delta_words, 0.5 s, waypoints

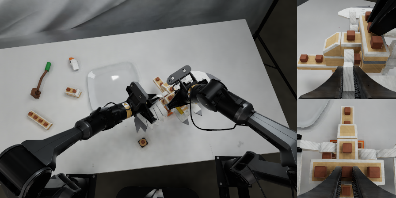R 75 665 307, -29 86 42, 83 1 56, 13. L -13 684 300, 71 49 51, 57 1 -82, 11. Camera 840, -5 92 40, 100 6 0

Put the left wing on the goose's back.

R right 0 tipaway 0 close 13 L right 1 near 5 tipaway 0 close 11
